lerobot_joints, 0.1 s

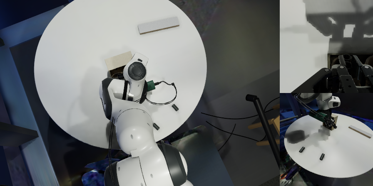R joints 17 16 -25 -132 28 162 -26, 597 -95 48, 33 -2 -94, 6 100 0, 18. Camera 203 19 1212, 23 -10 -97, -38 -92 0
{"j1.pos": 17.5, "j2.pos": 16.0, "j3.pos": -24.5, "j4.pos": -131.6, "j5.pos": 28.0, "j6.pos": 161.6, "j7.pos": -25.7, "grip.pos": 20}

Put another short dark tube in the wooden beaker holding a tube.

{"j1.pos": 17.2, "j2.pos": 17.2, "j3.pos": -24.3, "j4.pos": -130.6, "j5.pos": 28.4, "j6.pos": 161.5, "j7.pos": -26.0, "grip.pos": 0}
